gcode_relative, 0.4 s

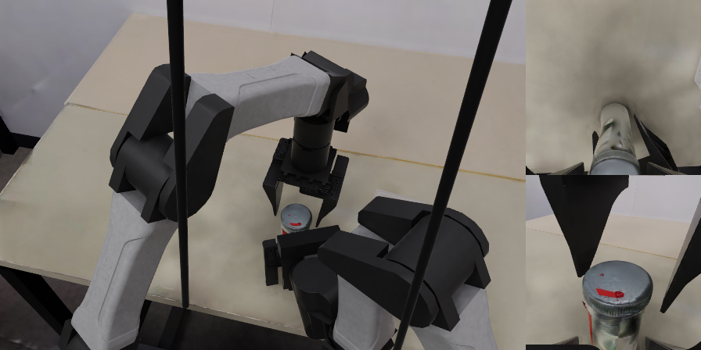R 294 38 28, 89 39 -22, 40 -91 2, 73. L 307 39 113, -2 1 -100, -9 -100 -1, 68. Camera -119 2 738, 62 14 -78, 22 -98 0

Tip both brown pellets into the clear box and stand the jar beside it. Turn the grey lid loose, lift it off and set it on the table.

T1 G91 G1 X5.9 Y1.9 Z1.7
T2 G91 G1 X0.0 Y0.0 Z0.0 A0.0 B0.0 C0.0 S68.7
